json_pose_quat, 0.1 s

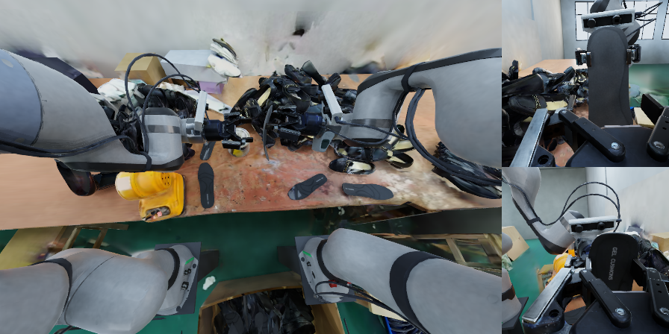R 414 -73 369, 12 99 3, 99 -12 -7, 56. L 420 -25 320, 0 -100 0, -100 0 1, 88. Camera 66 6 701, 47 -4 -88, -5 -100 2
{"right": {"position": [0.414, -0.073, 0.369], "rotation": [0.494, -0.537, -0.445, -0.519], "gripper": 0.056}, "left": {"position": [0.420, -0.025, 0.320], "rotation": [0.500, 0.503, -0.498, 0.499], "gripper": 0.088}}

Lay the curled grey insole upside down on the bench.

{"right": {"position": [0.419, -0.073, 0.376], "rotation": [0.491, -0.524, -0.434, -0.543], "gripper": 0.042}, "left": {"rotation": [0.500, 0.504, -0.498, 0.498]}}
